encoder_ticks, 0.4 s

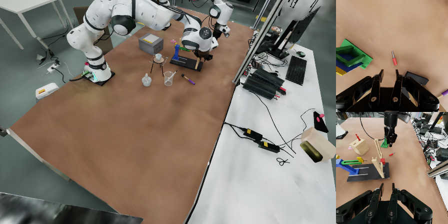R joints 2 47 30 -79 15 133 -80, 679 -109 186, -2 57 -82, 100 4 0, 30. L joints -27 47 4 -75 -10 118 -48, 661 220 107, -9 -8 -99, 50 -86 3, 42. Camera 860 -1147 876, -22 54 -81, 89 46 7
2067,2581,2390,1153,2214,3565,1139,30,1746,2578,2090,1190,1933,3395,1504,42

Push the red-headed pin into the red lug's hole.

2067,2581,2390,1153,2214,3565,1139,30,1709,2642,2121,1247,1940,3417,1357,42
